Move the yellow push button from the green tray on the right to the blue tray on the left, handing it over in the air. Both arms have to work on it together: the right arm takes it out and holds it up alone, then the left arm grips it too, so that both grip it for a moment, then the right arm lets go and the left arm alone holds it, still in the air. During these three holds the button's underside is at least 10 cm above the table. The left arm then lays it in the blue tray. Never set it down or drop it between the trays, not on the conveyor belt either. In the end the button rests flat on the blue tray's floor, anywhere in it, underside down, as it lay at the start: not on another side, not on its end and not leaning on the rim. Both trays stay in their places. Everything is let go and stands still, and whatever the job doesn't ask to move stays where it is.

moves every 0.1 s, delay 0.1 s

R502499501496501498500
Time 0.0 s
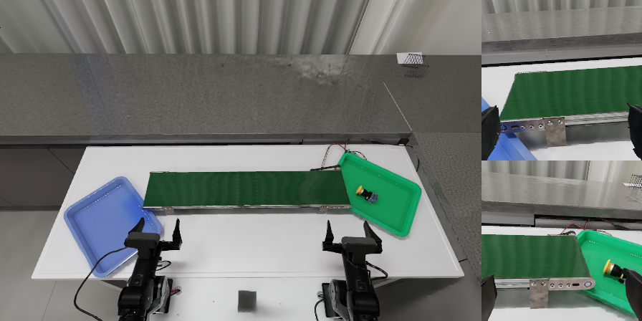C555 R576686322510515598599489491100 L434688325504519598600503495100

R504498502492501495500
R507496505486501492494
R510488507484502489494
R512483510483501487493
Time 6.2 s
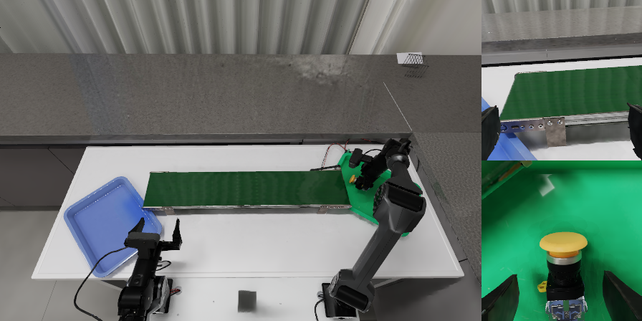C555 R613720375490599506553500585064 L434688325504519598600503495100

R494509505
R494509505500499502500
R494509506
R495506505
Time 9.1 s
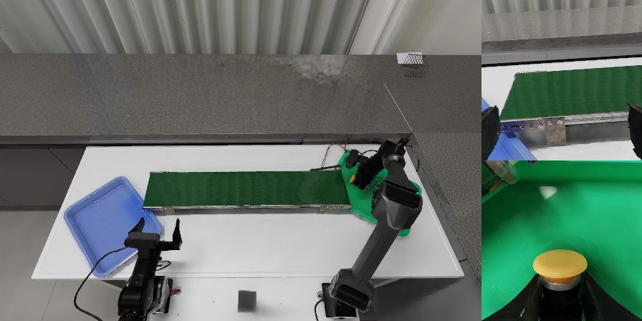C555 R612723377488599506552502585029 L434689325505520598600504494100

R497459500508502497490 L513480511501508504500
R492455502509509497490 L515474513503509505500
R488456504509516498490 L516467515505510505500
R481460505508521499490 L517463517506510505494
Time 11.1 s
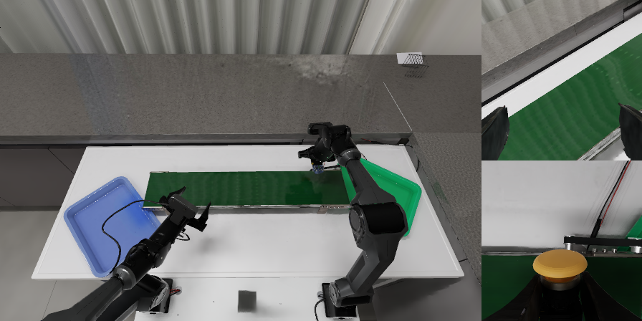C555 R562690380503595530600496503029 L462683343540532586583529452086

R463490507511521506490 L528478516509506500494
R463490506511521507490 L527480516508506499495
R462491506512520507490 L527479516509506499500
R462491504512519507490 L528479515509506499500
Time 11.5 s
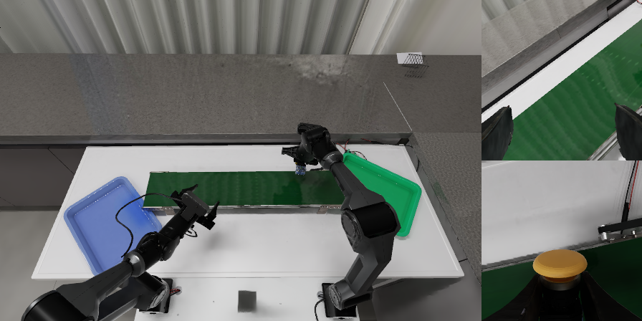C555 R549689379505594533598502479029 L470685346544533583577533446079

R462491504512519507490 L530479513509507499500
R462491503512518508490 L530480512509507499495
R462491502512517508490 L529481512509506498495
R462492501512516509490 L530481511509506498500
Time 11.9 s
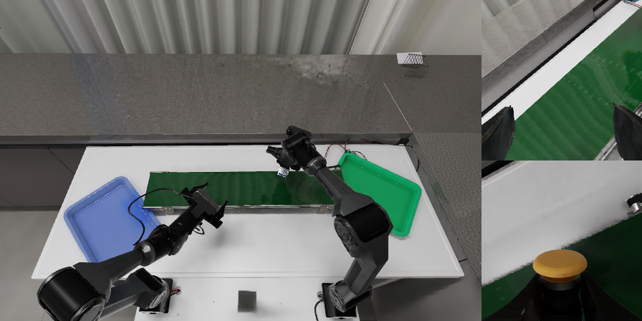C555 R534689376506592538589512456029 L478688348550535580571537440075

R462493501512515509490 L530481511510506498500
R462494500511514509490 L529481511509506498500
R461495499511513508490 L529481510509506497500
R464496499511511507490 L522478509509504496500
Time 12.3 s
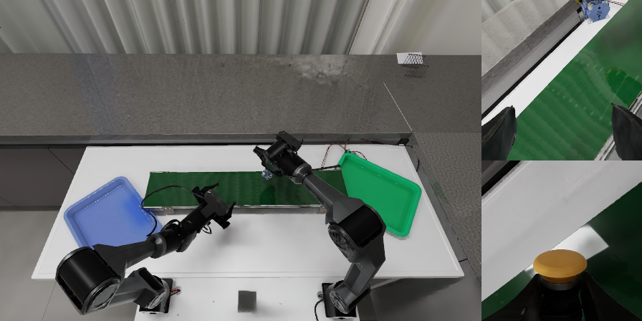C555 R523688372505591542579522443029 L484690349553536577565540436074

R468496500511508506490 L516475508509503495500
R474495503510506505490 L511472507508501495500
R483495507509503503490 L510471507508501494500
R486496508508502502490 L509472507508501495500
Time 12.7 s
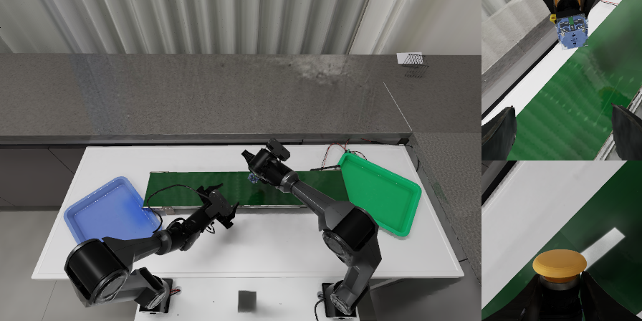C555 R513688368504589546570530436029 L487692349555535576564541435074

R487495508508501502490 L508472507507501494500
R487495508508500502490 L507476505506501495500
R487495508508500502490 L504483503505500496500
R488495509508500501490 L502490501503500498500
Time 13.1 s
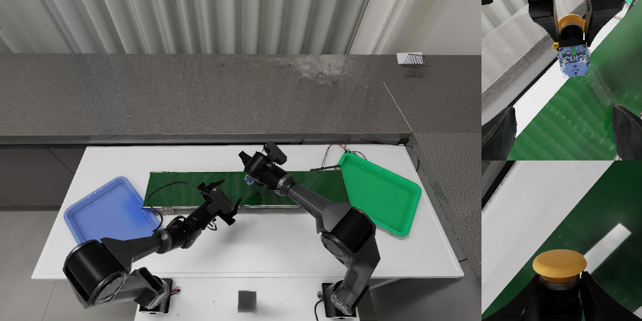C555 R510688366503588547567533433029 L489687351556530577564542436074

R489496509508499501490 L501495500
R489496509508499501490
R490495509508499501490
R493496510507499500490
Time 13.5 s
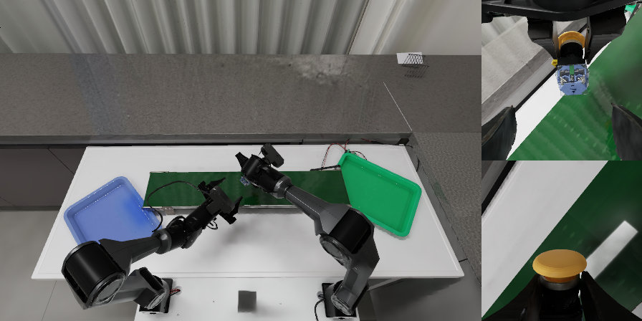C555 R506688365502587549564536432029 L489685351557527577565543437074

R495496512506498499490
R497497512506497498490
R497496513506497498490
R497495513507498499490
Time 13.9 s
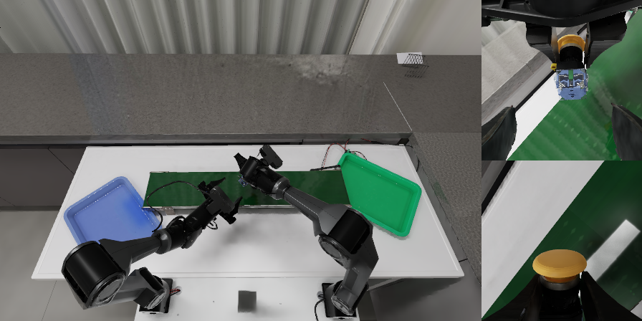C555 R506688364502587549564536432029 L489685351557527577565543437074

R498495513507498499490
R497494511506498500490
R498495507504498500490
R498497504
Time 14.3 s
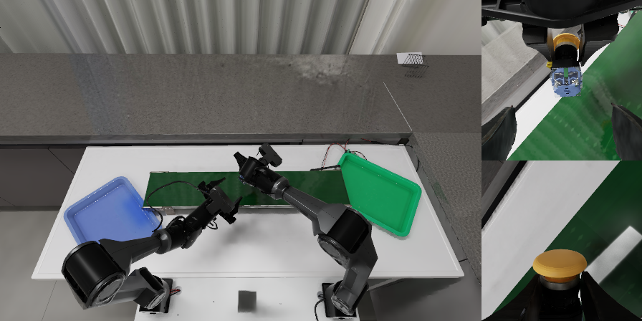C555 R506688367503585552565538435029 L489685351557527577565543437074

R499498502
hold
hold
hold
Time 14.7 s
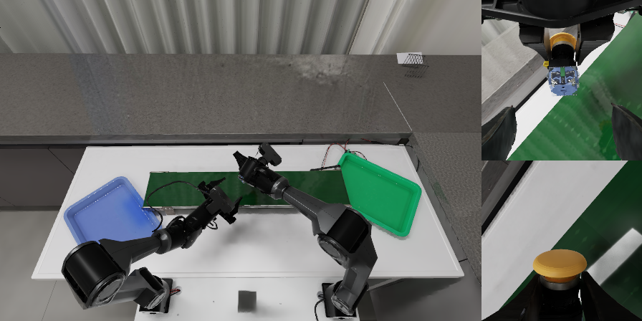C555 R505687368502584554566539436029 L489685351557527577565543437074

L503502504500500499492
L507502508500500499492
L512504515500501497500
L516504519500502496500
L512502514501502496500
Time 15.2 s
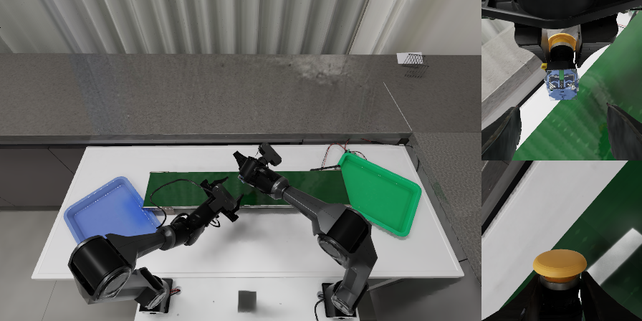C555 R505687368502584554566539436029 L492686353557528577565542437067

L511501513501502497500
L510501513501501497500
L510501515501501497500
L507500510
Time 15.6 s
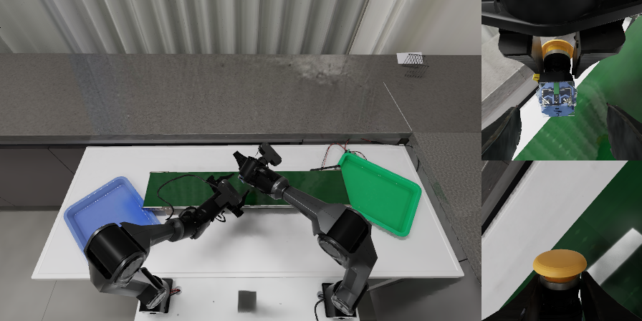C555 R505687368502584554566539436029 L497687358560527576565540435067

L505499509
L505499508
L505499509
L505498508
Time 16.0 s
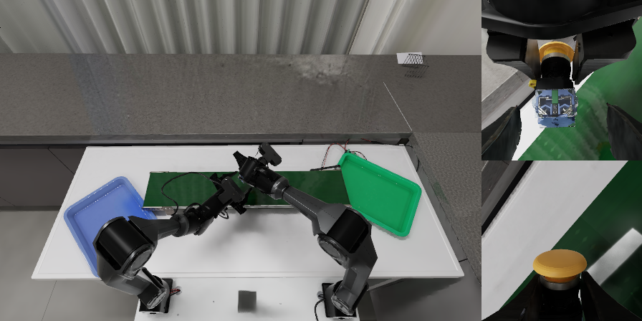C555 R505687368502584554566539436029 L498688360560526575565540435067

L504498508
L504498508
L503498506
L501496504
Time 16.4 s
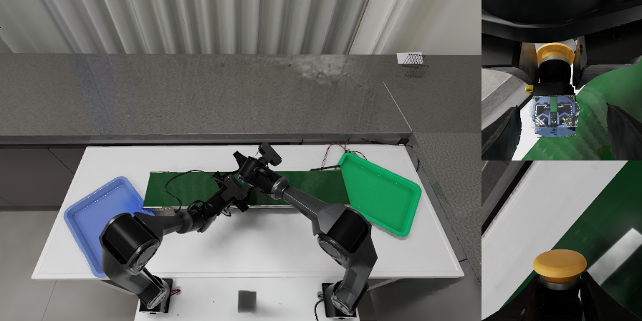C555 R505687368502584554566539436029 L500689362560527575565540435067

L500495502
L499495502
L499496502
L499495501
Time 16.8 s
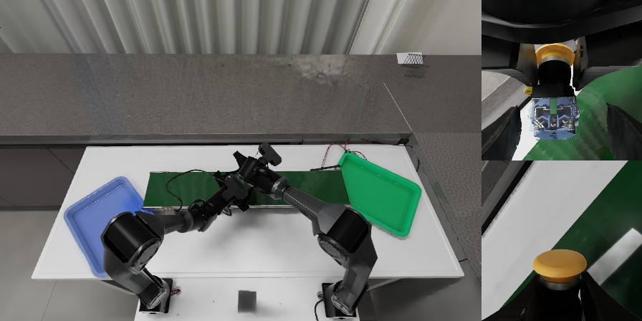C555 R505687368502584554566539436029 L500689363560526575565540435067

L500496501
L500498501
hold
hold
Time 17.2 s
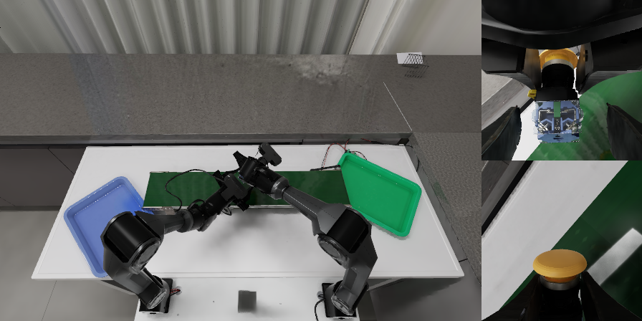C555 R505687368502584554566539436029 L500688363560525576565539435067

hold
hold
L500500500500500500460
L500500500500500500460
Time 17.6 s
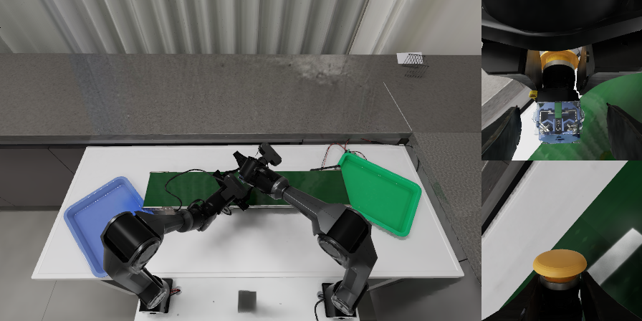C555 R505687368502584554566539436029 L500688363560525576565539435060

L500500500500500500460
L500501499500500500466
L500501499500500500467
L501501499500500500467
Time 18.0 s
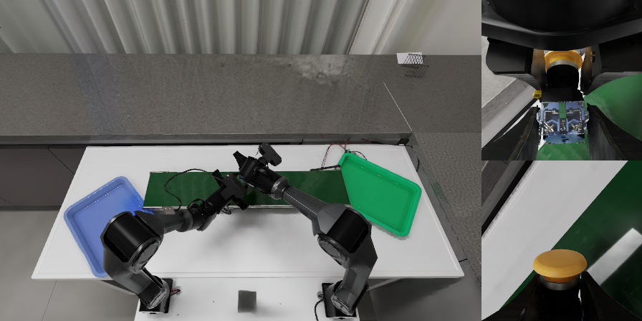C555 R505687368502584554566539436029 L500688364560524576566539436035

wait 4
R500500500500500500534
R500500500500500500534
R500500500500500500528
R500501499499500500509 L498499500
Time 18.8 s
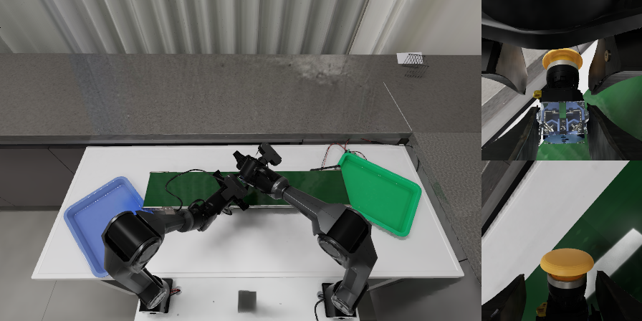C555 R505687368502584554566539436057 L500689363561524576565539435035

L498499501
L498499501
L498499501
R501496496 L498499501
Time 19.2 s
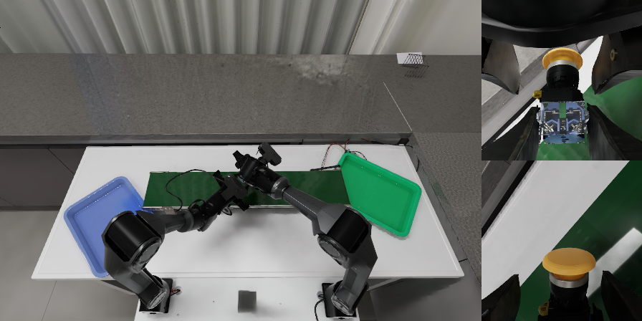C555 R505687368502584554566540436062 L500689363561525576565539435035

R501491493501500500500 L498499501
R504483490 L499498500
R507478487502500500500
R514477487501502500500 L492496498
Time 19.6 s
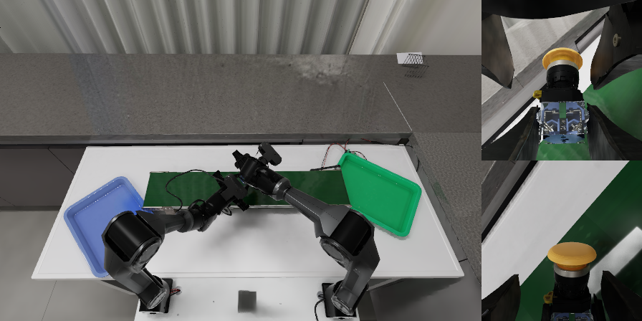C555 R505684366500584555565541437062 L500689363560525576565539435035

R518478488500504501500 L485493496
R525485492499506501500 L473491498500497499490
R529491494497507502500 L467491499499496498490
R533498499496509502500 L462494503498495498490
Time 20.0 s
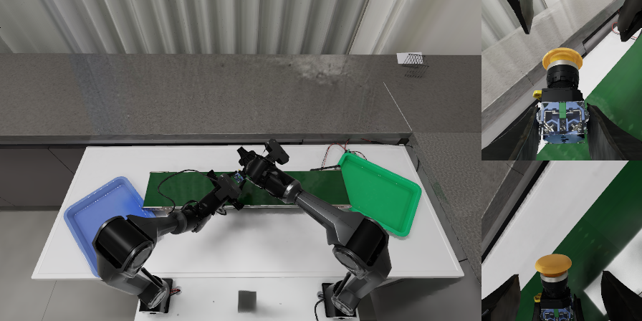C555 R508675363499582557562545436062 L494686363559523578567539438035

R535502502495510502500 L461496505497494498490
R525506502496508501500 L461498507497494498490
R515507501497505500500 L461500508497493498490
R508508499497502499500 L461502508497493498490
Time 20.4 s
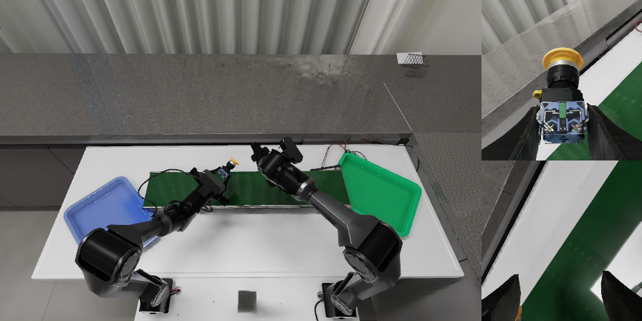C555 R517672363500583555555546430062 L479682366552521583574536444035

R506508499498502498500 L461503507496492498490
R505508499498501498500 L460503507496492498490
R505508500498501498500 L460503507496491498490
R505506500 L459505506496491498490
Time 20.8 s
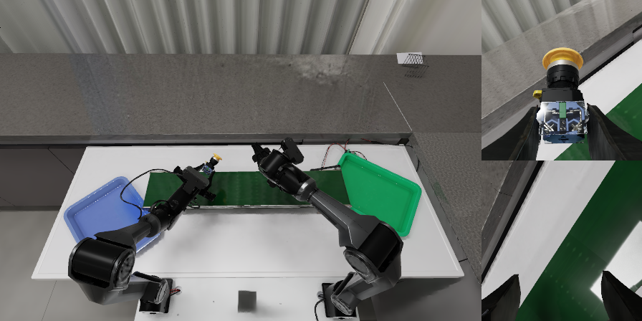C555 R517673363500584555554546430062 L467681368545521587580534450035

R503504500 L458507505496491498490
R502503500 L458508503495491498490
R501502500 L459507503495491497490
R500502500 L459507501496490497490
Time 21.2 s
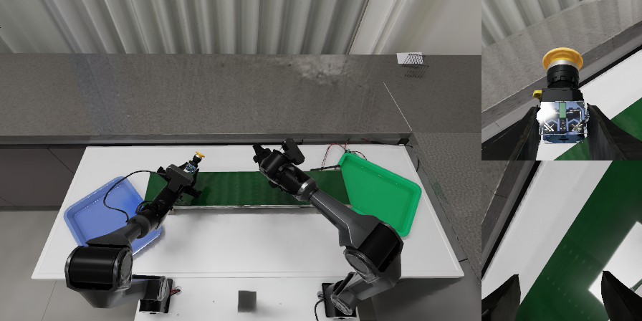C555 R518674363501584554554545429062 L453682370536523591585531458035

L458508500495490497490
L458509499495490497490
L458509498495490496490
L459511496495489496490
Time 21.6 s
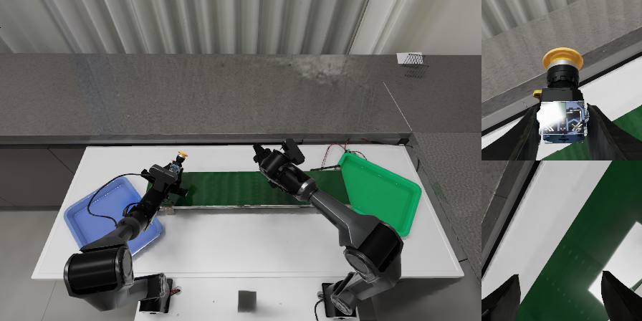C555 R518674363501584554554545429062 L439683370526525593590528468035

L459512495495489496490
L459513493495489496490
L458513492495489495490
L459515490494489495490
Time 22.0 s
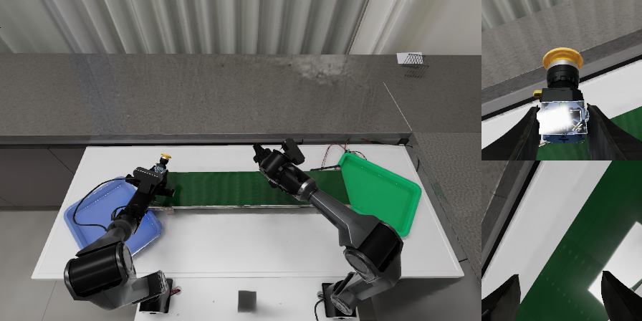C555 R518674363502584554554544429062 L425684369515527595594525478035

L460517489494489494490
L460520487493489494490
L460522485493489493490
L461523483493489493490
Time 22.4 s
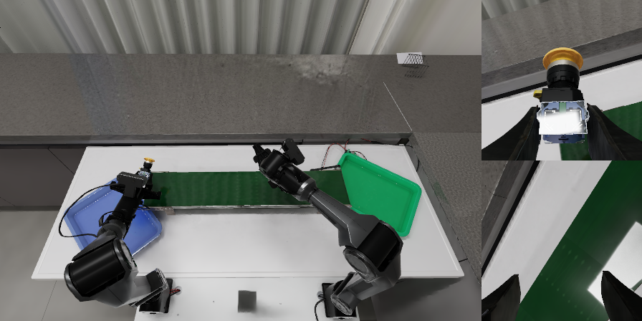C555 R518674363502584554554544429062 L412686365505530595597522488035

L463524482493488492490
L464525481493488492490
L465526479493488492490
L467528477493489491490
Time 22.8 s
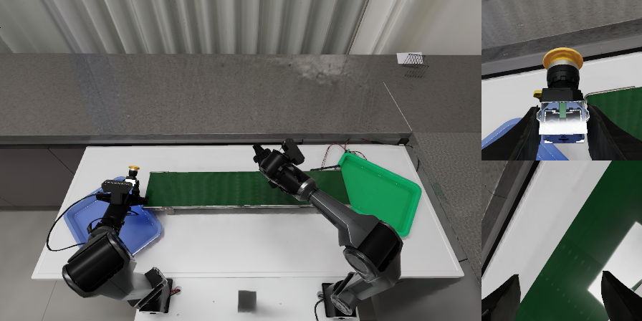C555 R518674363502584554554544429062 L400691359495534594599517499035

L468529476493489491490
L471531475493489490490
L474533474494489490490
L484526482495492492490
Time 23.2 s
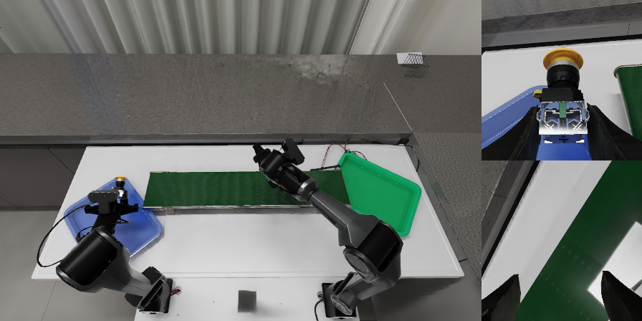C555 R518674363502584554554544429062 L389698351486540591599510511035

L488526484496494493490
L491527485496495494490
L491529484495495494490
L495523488496496495490
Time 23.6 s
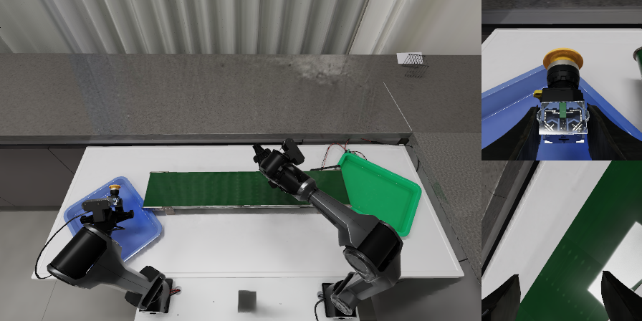C555 R518674363502584554554544429062 L385703347483542589599506516035

L498521491496497495490
L501521492497498496490
L501521492497498496490
L501520493497498496490
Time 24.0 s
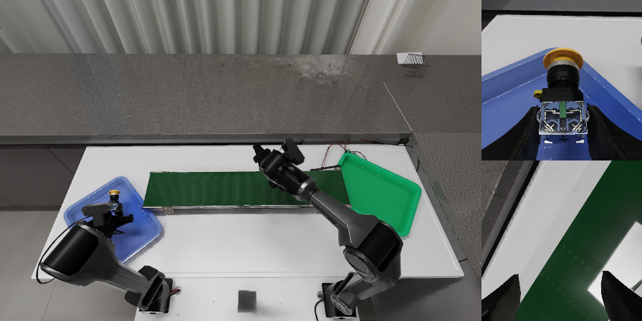C555 R518674363502584554554544429062 L384707345482545588598504517035

L500518494497498496490
L501518494497498496490
L501518494497498496490
L502517494497498496490
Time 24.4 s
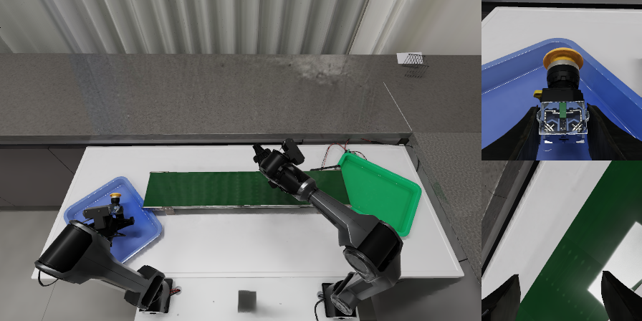C555 R518674363502584554554544429062 L384711343482546587598504518035

L502514495498498496490
L502512496498498497490
L502510496498498497490
L502509497498498497490
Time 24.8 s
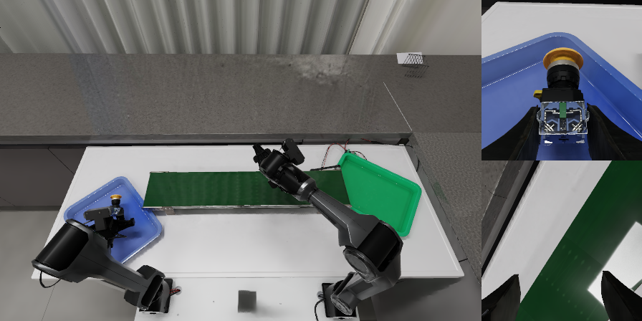C555 R518674363502584554554544429062 L384712343482546587598504519035

L502509497498499496490
L502509497498499496490
L502508497498499497490
L502506498
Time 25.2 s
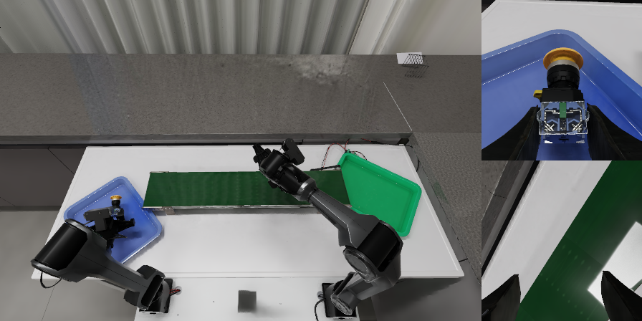C555 R518674363502584554554544429062 L384713343482547586598502519035

L502504498
L500503499
L500502499
hold
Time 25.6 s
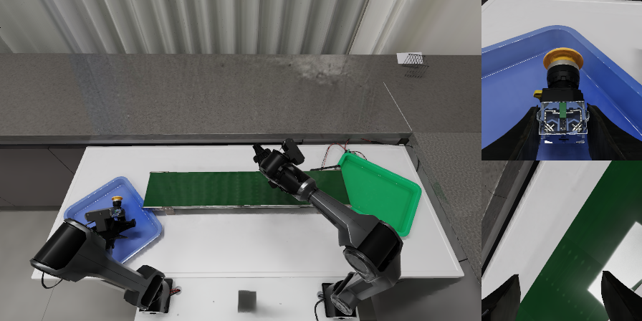C555 R518674363502584554554544429062 L385714342482548586598501520035

hold
hold
hold
hold
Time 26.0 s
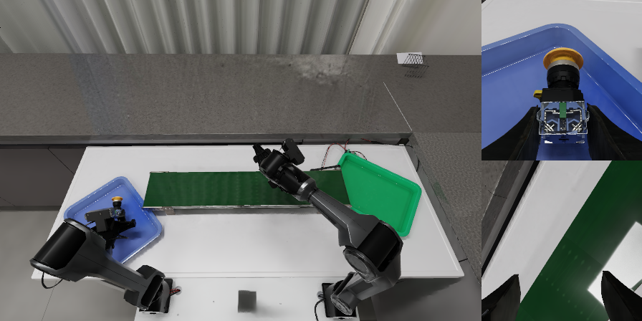C555 R518674363502584554554544429062 L385714342482549586598501520035

L500503500
L500506500
L500506500
L500505501
L501504502
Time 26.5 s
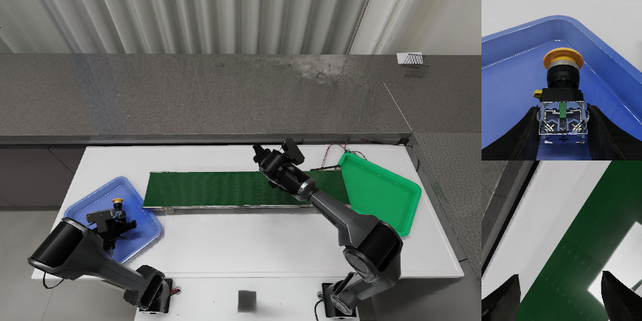C555 R518674363502584554554544429062 L385717341482550585598501520035

L501503502
L501503502
L501504502
L501502502
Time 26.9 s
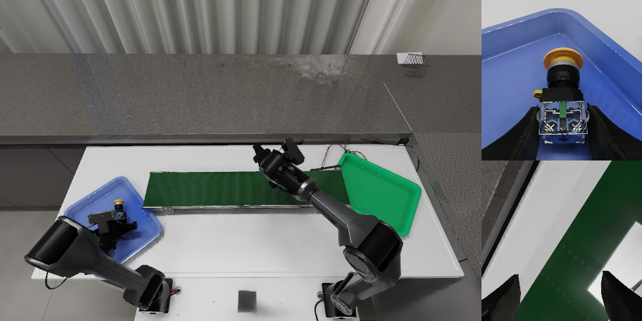C555 R518674363502584554554544429062 L385719341482550584598500521035

L501502502
L501503502
L501502503
L501503503
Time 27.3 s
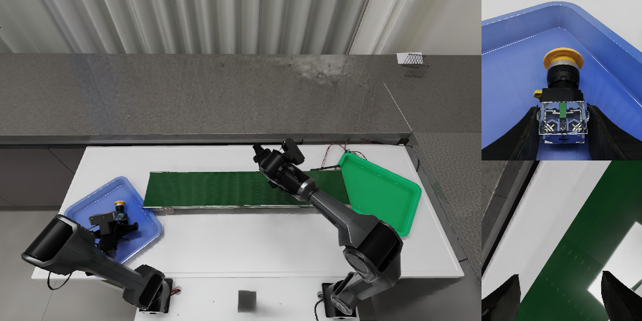C555 R518674363502584554554544429062 L385721341482551584598500521035

L501503502
L501502502
L501502503
L502505502
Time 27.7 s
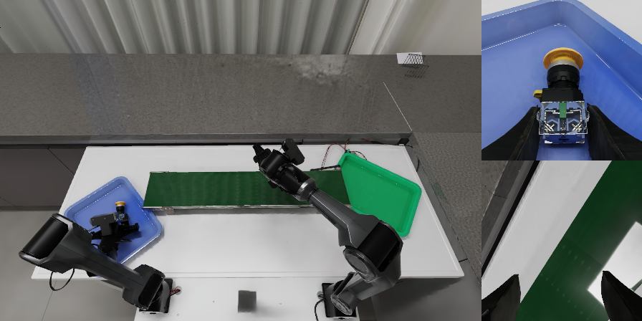C555 R518674363502584554554544429062 L384723342481549585598501521035

L502506501
L500500500500500500490
L500500500500500500490
hold
